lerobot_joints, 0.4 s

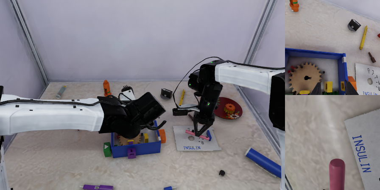R joints 25 118 97 -84 -20 -46, 275 -196 109, -36 20 -91, 86 -30 -41, 11. L joints -67 107 85 -34 -45 -69, 290 25 186, 80 -10 -60, 12 -94 32, 29. Camera -169 10 665, 77 0 -64, 0 -100 0
{"right_j1.pos": 25.3, "right_j2.pos": 117.6, "right_j3.pos": 97.3, "right_j4.pos": -83.6, "right_j5.pos": -19.7, "right_j6.pos": -46.0, "right_grip.pos": 12, "left_j1.pos": -67.3, "left_j2.pos": 107.3, "left_j3.pos": 85.1, "left_j4.pos": -33.8, "left_j5.pos": -44.6, "left_j6.pos": -69.0, "left_grip.pos": 31}

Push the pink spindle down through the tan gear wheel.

{"right_j1.pos": 23.1, "right_j2.pos": 127.2, "right_j3.pos": 110.6, "right_j4.pos": -91.8, "right_j5.pos": -33.3, "right_j6.pos": -29.1, "right_grip.pos": 4, "left_j1.pos": -70.5, "left_j2.pos": 109.4, "left_j3.pos": 87.6, "left_j4.pos": -30.7, "left_j5.pos": -56.4, "left_j6.pos": -77.6, "left_grip.pos": 32}
